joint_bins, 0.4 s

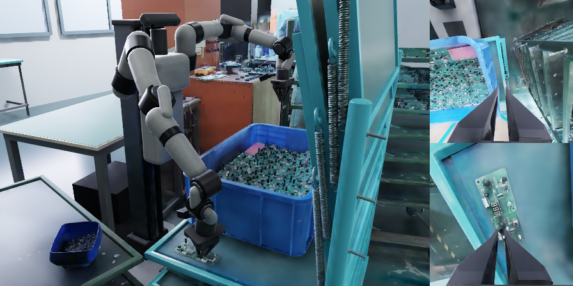R joints -55 26 -78 -29 -70 -62 -10, 407 -309 22, -17 5 -98, 25 97 1, 12. L joints -79 89 -74 -98 -107 -74 19, 278 460 313, 1 4 -100, 6 100 4, 14. Camera 916 -975 666, -54 77 -34, 82 57 0

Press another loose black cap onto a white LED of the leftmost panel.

128 128 129 129 126 127 129 0 128 128 128 128 128 128 128 38
